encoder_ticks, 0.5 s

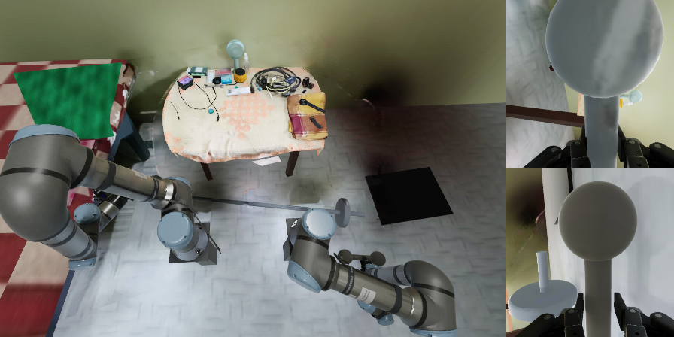R joints -203 -186 -87 -32 151 -38, -65 -666 49, 91 -9 -40, -39 6 -92, 39. L joints 10 -118 -134 -85 36 67, 307 527 500, 89 -39 -23, 24 -4 97, 33. Camera -199 -15 1469, 48 -2 -88, -5 -100 -1
-264,-65,1054,1682,3766,1617,39,2162,710,527,1075,2460,2812,33

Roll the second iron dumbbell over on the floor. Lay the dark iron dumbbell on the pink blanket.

-264,-65,1054,1682,3766,1617,39,2108,871,631,866,2377,2745,0
